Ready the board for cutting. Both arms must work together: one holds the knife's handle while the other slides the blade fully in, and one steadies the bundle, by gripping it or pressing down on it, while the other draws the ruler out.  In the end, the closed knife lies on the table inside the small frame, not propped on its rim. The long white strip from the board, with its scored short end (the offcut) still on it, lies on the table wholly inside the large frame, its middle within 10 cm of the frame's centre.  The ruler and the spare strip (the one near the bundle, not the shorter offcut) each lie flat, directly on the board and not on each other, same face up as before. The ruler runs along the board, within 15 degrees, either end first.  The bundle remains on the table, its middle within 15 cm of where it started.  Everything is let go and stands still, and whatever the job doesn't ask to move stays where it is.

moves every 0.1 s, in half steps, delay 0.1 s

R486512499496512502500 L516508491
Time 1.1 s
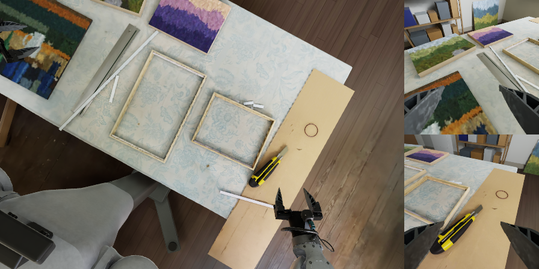C587 R578701217504561579600500495082e520615136 L359697347570557544552502415083e312637244

R471526497491522505500 L530516484
R453536494488528507500 L543528470497498499500
R451538493488532507500 L548532467
R446540493486532508500 L552532462
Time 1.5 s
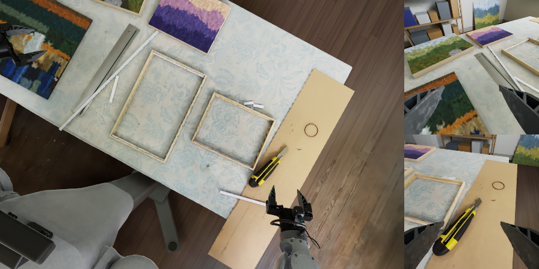C587 R572707217518567572597502474082e517612133 L367701343569556545554502416083e311638242

R446540493486532508500 L552532465
R445538496486532508500 L553532464497498499500
R445540496487530509500 L553532464
R446540497489530508500 L553530464
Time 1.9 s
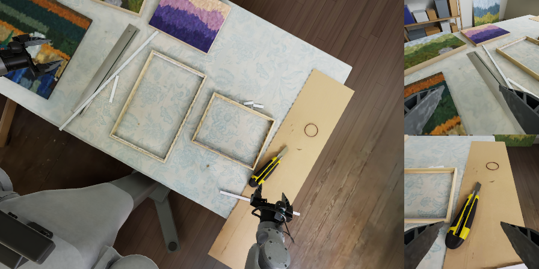C587 R564714215530574560589502454082e515610131 L376706338569557546555502416083e311639240

R446542497488532507500 L553530467498500501500
R461526503492516507500 L533518477
R463522507494514506500 L530516479
R471524497493520504500 L531518481500498500500
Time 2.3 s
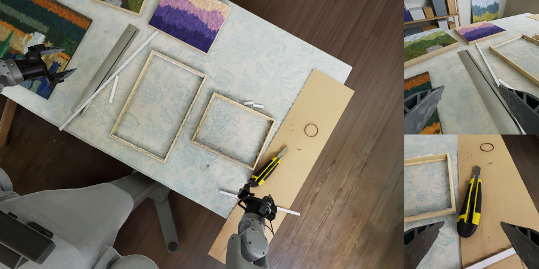C587 R556720214538579548578501438082e517612133 L384711333568557546555501417083e311640239

R460526506494518506500 L536518478
R478514505496510502500 L522508486
R488504507 L518506490
L518508490500500500500
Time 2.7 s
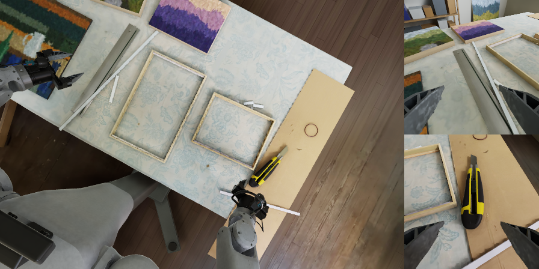C587 R552724214541582541571500430082e519614134 L389714330568557546556501417083e311641239

L519508489
L516506491
L514504492
L512504493
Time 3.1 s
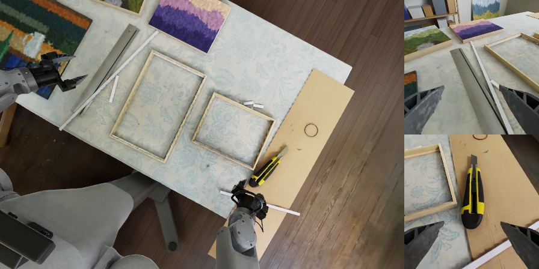C587 R552724214541582541571500430082e519614134 L392716328568557546556500417083e312641240

L511504496
L511504496500500500500
L512504493
L509502495
